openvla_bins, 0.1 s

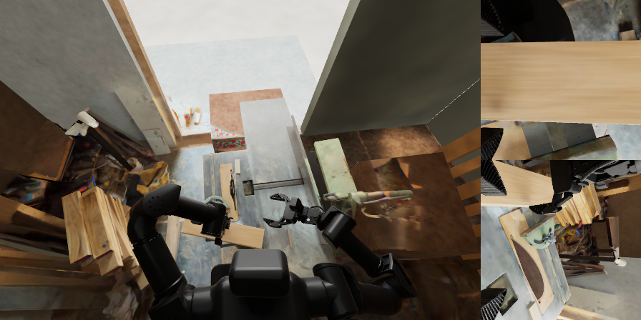R 121 233 1015, -82 -4 57, 35 -82 46, 105. L -94 371 1101, 1 49 87, 19 -86 47, 105. Camera 1181, -1 -49 -87

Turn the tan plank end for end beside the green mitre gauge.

128 128 128 128 128 128 255 128 126 124 128 128 128 255
